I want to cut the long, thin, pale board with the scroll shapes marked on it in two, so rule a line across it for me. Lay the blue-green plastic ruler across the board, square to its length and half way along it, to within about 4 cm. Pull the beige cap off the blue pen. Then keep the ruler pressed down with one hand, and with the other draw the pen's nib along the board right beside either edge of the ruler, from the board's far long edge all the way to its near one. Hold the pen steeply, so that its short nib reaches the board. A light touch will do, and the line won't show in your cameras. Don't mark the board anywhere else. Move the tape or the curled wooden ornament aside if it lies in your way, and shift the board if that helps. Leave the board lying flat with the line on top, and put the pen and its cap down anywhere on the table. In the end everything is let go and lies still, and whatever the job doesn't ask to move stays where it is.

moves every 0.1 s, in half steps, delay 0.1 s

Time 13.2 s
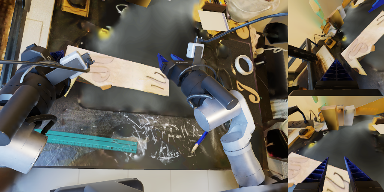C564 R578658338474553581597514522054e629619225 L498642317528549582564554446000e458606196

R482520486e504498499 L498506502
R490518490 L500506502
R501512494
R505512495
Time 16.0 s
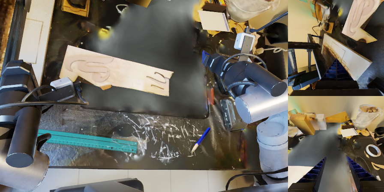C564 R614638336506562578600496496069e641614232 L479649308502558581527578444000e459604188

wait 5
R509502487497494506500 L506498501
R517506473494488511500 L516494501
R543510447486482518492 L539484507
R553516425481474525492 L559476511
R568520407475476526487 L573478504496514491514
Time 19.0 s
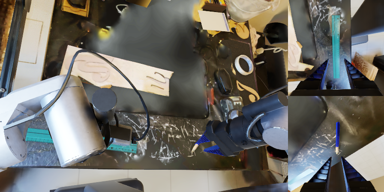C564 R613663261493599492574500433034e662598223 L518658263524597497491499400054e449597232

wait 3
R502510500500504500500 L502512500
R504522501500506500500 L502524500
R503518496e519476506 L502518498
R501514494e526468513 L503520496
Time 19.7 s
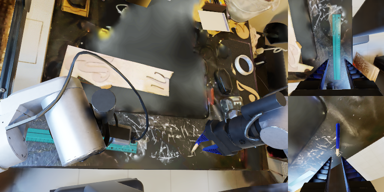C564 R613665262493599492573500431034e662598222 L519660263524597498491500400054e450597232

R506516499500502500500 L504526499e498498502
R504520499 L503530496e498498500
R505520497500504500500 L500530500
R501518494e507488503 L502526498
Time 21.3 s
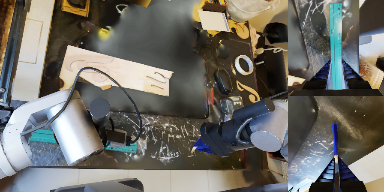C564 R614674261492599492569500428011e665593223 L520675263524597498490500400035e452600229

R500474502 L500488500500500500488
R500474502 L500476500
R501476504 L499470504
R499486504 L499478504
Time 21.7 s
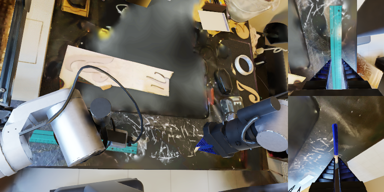C564 R614669261492599491569499428011e667591225 L521672262524597497491499400035e451600230

R499496504 L499488504
Re507488507 L500492502
Re507488507 L500494502
hold
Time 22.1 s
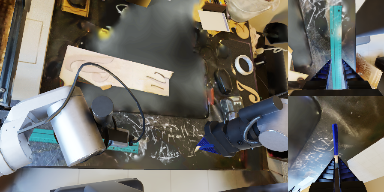C564 R614668261492599492569500427011e668590226 L521670262524597497491500400035e451599230

hold
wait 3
L502484502
L503468505
L510446522502492500490
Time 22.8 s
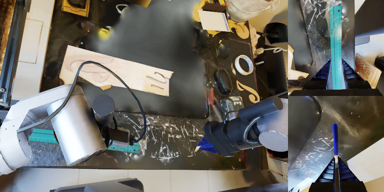C564 R614668261492599492569500428011e668589226 L521667263524597497491499400035e451599232

L516430536502482500490
L533436561502464498490
L542450577502448498490
L548474591502436500490e551496575
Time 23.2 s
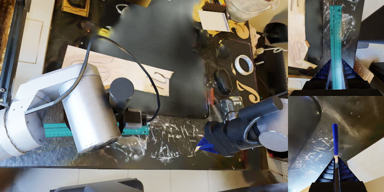C564 R614668261492599492569500428011e668589226 L525655271524597502512499401035e456599240

L550492601502426500490e557492576
R494496511502492500490e503496519 L552508603500426500490
R486494522504484499490e498498532 L552518599498424500490
R474488542511468498490 L551530597500422502490
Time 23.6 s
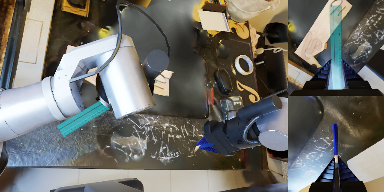C564 R613667263492599492572500430011e668589229 L536653293519597515563500422035e470600254

R463484556513456498490 L549540597500424502490e586494549
R452480568516450499490 L546552588498428502490e583486544
R449480574519446497490 L540556591500432502490
R446480571521444498490e470496582 L531560563498450502490
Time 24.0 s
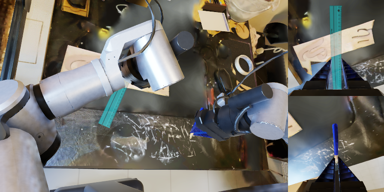C564 R605664275495600501591505458011e664592242 L546662313508597523595499469035e488600262

R446480569523444498490e474488574 L518558544498464502490
R451480566525444499490 L508544524500480502490
R446480561526446501490 L503530507500494500490e506488509
R447480555526446503490 L500516502500500500515e493486513
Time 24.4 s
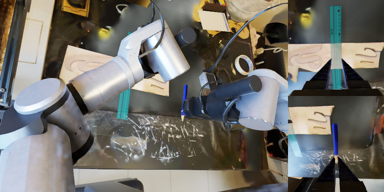C564 R594660289492598516600508500011e658591256 L550671320503597524600499491035e500599264

R448480551528446505490 L495504503502502502515
R448480549529448508490 L496484499502502498511
R451480546529450510490 L493468497503504496500
R453480542528450513490 L480444490509514485500
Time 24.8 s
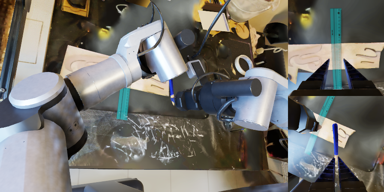C564 R582655300478593530591508541011e657589259 L550670321504597525599499489049e495598265

R454482540528450513490 L470428484517524475500e379502473
R458486537528452515490 L466420477524538462494e348500443
R459486535527454519490 L472414474528548450494
R466490530523458521490 L481414480524550448493
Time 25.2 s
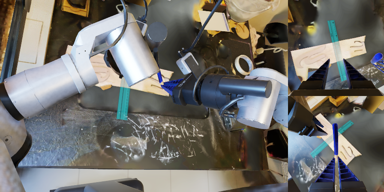C564 R571650308454581536567505574011e661585258 L544655318532589533592480466046e473597258

R466490528520458522490 L499416485520552449500
R477494524517470516490 L519424497513548452500
R486496522512480510490 L529438508508544457500
R492500509505488507490 L538462513504532468500
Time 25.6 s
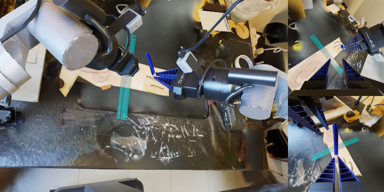C564 R564648312434568531544501590011e663580258 L546638314573565521558457431041e457594249

R502500511 L542484514502522480500
L537502509500512490500
L527510509
L514512503
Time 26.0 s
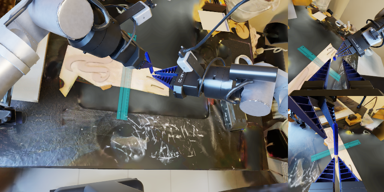C564 R563648313431566530541501591011e663579258 L554634316583554511541452423040e464596253

L506508499
L502506500
L502504500
L502504500
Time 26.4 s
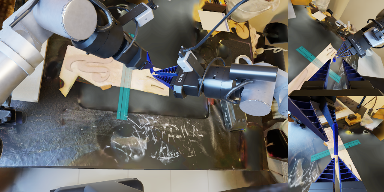C564 R563648314431566530541501591011e663579259 L556635316583554511541452423040e465596254

hold
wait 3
L504504501
L508508501
L516514503498502500489
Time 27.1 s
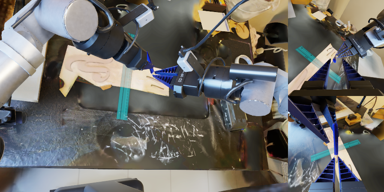C564 R563648314431566530541501591011e663579259 L556636316583554511541452423040e466597254

L519518506498502500489
L518518503498500502464
L516516503500500502469
L510506502500500500483
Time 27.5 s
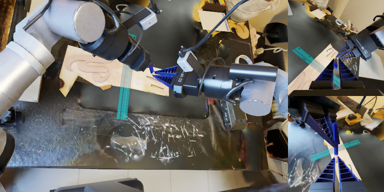C564 R564648314432566530541501591011e663579259 L560639317583555510541451423013e469598255

L506502499500500500490
R496496499 L504502499500500500490
R496498499 L504500499500500500490
R496498497 L502498500
R498500498 L500496500
R501504496 L495488503
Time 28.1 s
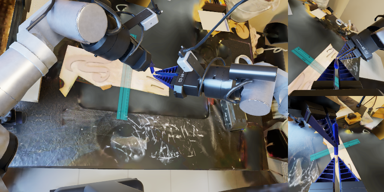C564 R564649314432567530541500591011e664579258 L560640317583555510542451423010e469598256

R503508496 L491482504
R507512495 L489478506
R514520492 L488474508
R518524491 L490474508
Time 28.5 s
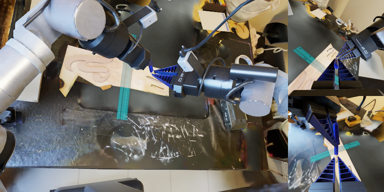C564 R562647314430564531540500591011e664579258 L559638317583556509541451423010e468597256

R522528492497500493490 L492476509
R515520495 L497484506
R509512496 L500490502
R509510498 L502492502
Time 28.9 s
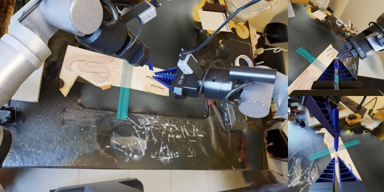C564 R564650313430565531540500592011e664580258 L557636318583555509542451423010e468596257

R509510498 L502492502
R509510498 L502494502
R507506497 L502494502
R504504499 L502494502
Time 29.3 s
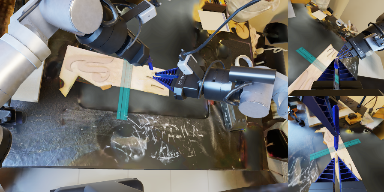C564 R565650313431566530540500592011e664579257 L557636318583555509542451423010e468596257

L502496502
hold
hold
hold
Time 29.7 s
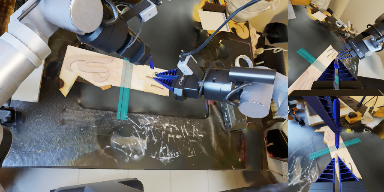C564 R565651313431566530540500592011e664579257 L557635319583555510541451423010e468596257

R500506492496498489490 L491508504503504505490
R499512482492496480490 L482516511508510512490
R493524464488492465490 L469532525518516524490
R496542448481488450490 L459546535525522531490
R488552445481486450490 L460560541526524535490
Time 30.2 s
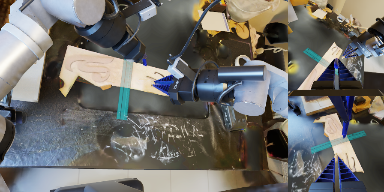C564 R566657307447582521537500593011e658582263 L553639323577563509539464415010e469593260

R492562454485488450490 L463572546529524538490
R498560467488492465490 L474570538525518531490
R499546485494496480490 L484566530518512524490
R505528497498500489524 L493550517512508514490
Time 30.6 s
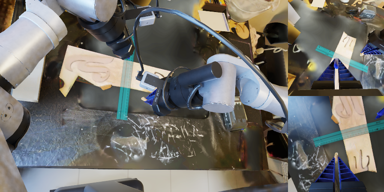C564 R565668297472596508531501595011e643587274 L547652331562578512530491405010e475590266

R500510500500500498524 L497536507505504507490
R500490510503500505518 L495520503
R497476514502500509500 L496512499
R485468536508500524509 L498504502
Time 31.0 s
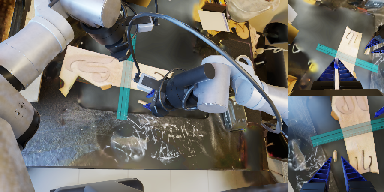C564 R565670298472596508530500595034e643588274 L546658333558580513528496404010e478591266

R473466554513500539509 L498504500
R466482571517502552516 L496504499
R454496583519502561512 L496504499
R463512575515506552507e505540460
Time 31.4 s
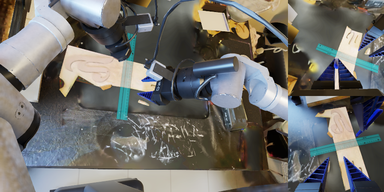C564 R557664309442580516528500596050e650588268 L546659333558580513528496404010e478591266

R468520563513506541500e484544475
R474516540507504526500
R491514527504504513500
R494506511503502507500
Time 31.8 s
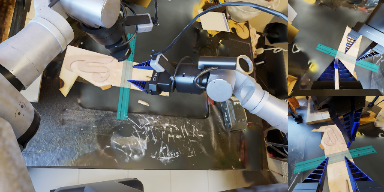C564 R550667319424561523529500596054e649594263 L546659333558580513528496404010e478591266

R500502508
R501498504
R499498504
R499498504
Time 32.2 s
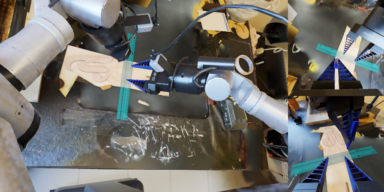C564 R550667320423560524530500595054e648596263 L546659333558580513528496404010e478591266

R499498504
R501498504
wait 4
R500504502
R498510502 L500502500
R498516502 L500506500
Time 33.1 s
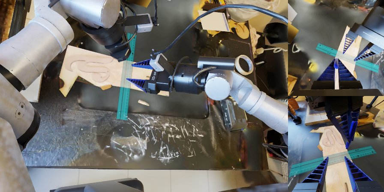C564 R550668321423559524530500595054e647596263 L546659333558580513528496404010e478591266

R500522502 L500510502
R504524499 L502512500
R507520497 L502512500
R506514499 L502512498
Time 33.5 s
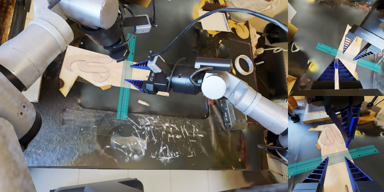C564 R550671321423559524530500595054e646598262 L545661333558581513528496404010e478591266

R506510499 L502512498
R505508497 L504510499
R505508497 L504508501
R505506497 L500506498
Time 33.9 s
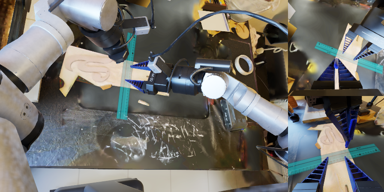C564 R550672321423559525530500595054e645598262 L546663334558580514528496404010e479592266

R505506497 L498506498
R505506497 L498506498
R505506497 L498506498
R503506496 L498506498
R503506496 L499506496
R503506496 L499506496
R503506496 L499506496
R503506496 L498506498
R503506496 L498506498
R503506496 L499506496
R503506496 L499506496
R503506496 L499506496
R503506496 L499506496
R503506496 L499506496
R503506496 L500506498
R505506497 L502506500
R503506496 L502506500
R503506496 L500506498
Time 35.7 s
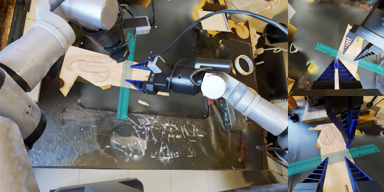C564 R550672322423559525530500595054e645598262 L546663334558580514528496404010e480592267

R503506496 L500506492
R503506496 L499506484
R503506496 L499506473
R503506496 L496508467
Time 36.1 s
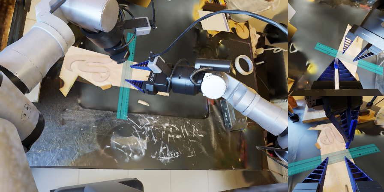C564 R550672322423559525530500595054e645598262 L546663333558580514528496404010e479593266

R503506496 L497508463
R503506496 L497508461
R503506496 L497508461
R503506496 L495508460
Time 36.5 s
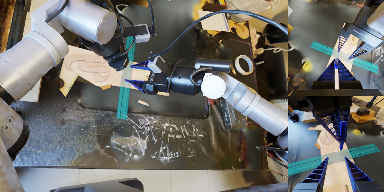C564 R550672322423559525530500595054e645598262 L546663327558580514528497404010e474594262

R503506496 L496508458
R503506496 L496508458
R503506496 L496508458
R503506496 L495508460
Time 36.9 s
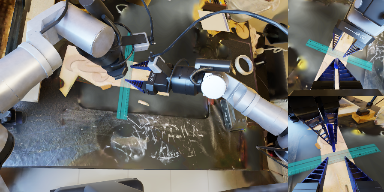C564 R550672322423559525530500595054e645598262 L545663321558580515528497404010e469596258

R503506496 L495508460
R503506496 L496508458
R503506496 L496508458
R503506496 L498508459
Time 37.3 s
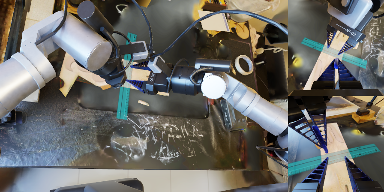C564 R550672322423559525530500595054e645598262 L544663314558580515528497404010e465597254

R503506496 L497504461
R503506496 L495500460
R503504496 L496488469
R500502498 L499478475
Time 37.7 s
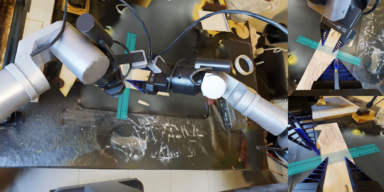C564 R550672322423559525530500595054e645598262 L543663307558580514528496404010e461597250

R498490498 L502472488
R496478497 L501472496
R494468499 L502482500
R489462502 L504490503
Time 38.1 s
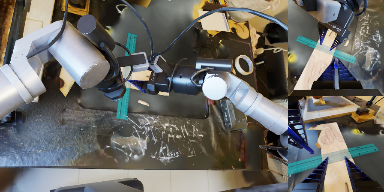C564 R551671321424560525531500595054e646597262 L543659305558581513528495404010e459596249

R492472500 L502496500
R492480499 L502496500
R494488499 L502496500
R496492501 L502496500
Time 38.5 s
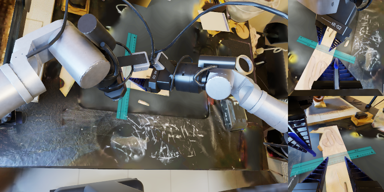C564 R550667321424560525531500595054e648595263 L543658305558581513528496404010e459595249

R496494501
R496494501
R496494501
R496494501
R498496500
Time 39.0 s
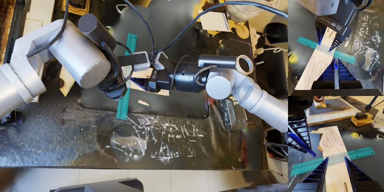C564 R550666321424560525530500595054e648595263 L543658305558580513528496404010e459595249

hold
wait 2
R514490501498504498500 L498500500
R528480501499508496500 L496500499500500502490
R555464502498510491508 L481498492497504516490
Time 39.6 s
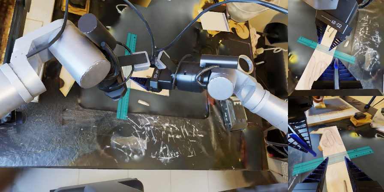C564 R552664322425561526533500595054e650593263 L543658305558581513528496404010e459595250

R575450502496514489508 L468494486494508529490
R593436505496518487511 L450498476493512548490
R599430503494518487507 L431506467490516563490
R597432504494518487506 L433518467490516563490
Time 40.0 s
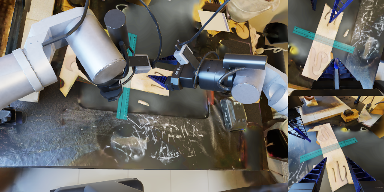C564 R569654322434568532544501590066e661582260 L534658301534594506524498403010e462590257

R589436503494518489500 L437530470493514560490
R567452501496512491500 L452538477493510546490
R548466503497508493500e518468481 L470538484496508530490
R522486500e508490489 L489536494497502514490
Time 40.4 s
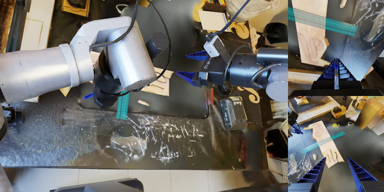C564 R586642323443574536553500585070e669568256 L522663295497600500515500401010e471587265

R506496501 L507532497
L514530501e519498510
L516534499e520498510
L509532498
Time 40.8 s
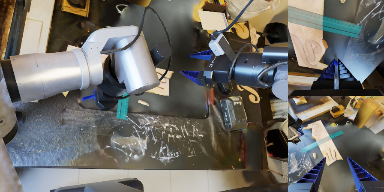C564 R587641324444575536554500584070e670567255 L524668296494600500515500401011e474588267

L507530497
L503520496500500502526
L501512496500500502526
L499492496498500500519
